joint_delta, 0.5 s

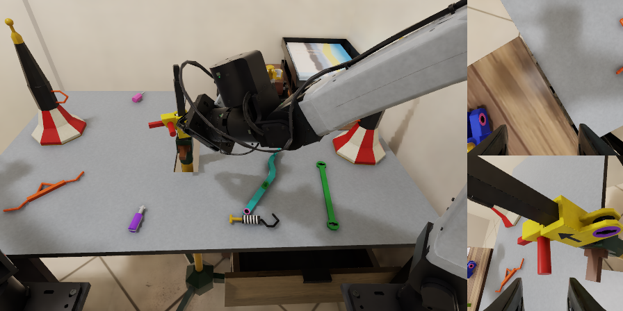R joints 55 93 49 17 6 57, 282 62 145, 59 67 -46, 19 -67 -72, 32. L joints 54 102 91 -77 15 81, 231 555 155, 22 -12 -97, -46 -89 0, 49. Camera -166 -14 465, 75 -2 -66, -1 -100 3

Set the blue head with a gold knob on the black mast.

R500500500500500500501 L556609615476443485501
